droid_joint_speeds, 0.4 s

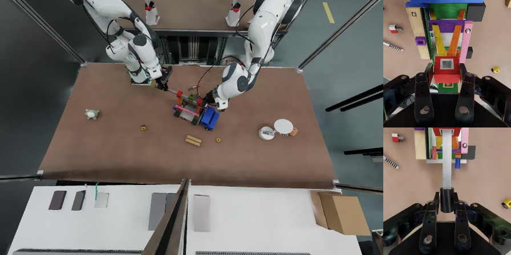R joints 49 -21 -3 -144 3 134 -21, 314 -184 281, 7 16 -98, 91 -41 0, 24. L joints -56 7 24 -113 -41 119 -79, 436 91 292, -21 -45 -87, 91 -41 0, 41. Camera 877 25 1053, -31 0 -95, -2 100 0

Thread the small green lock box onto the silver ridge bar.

[0.03, 0.09, -0.05, 0.12, 0.12, -0.06, -0.07, 1.00, 0.00, 0.00, 0.00, 0.00, 0.00, 0.00, 0.00, 1.00]
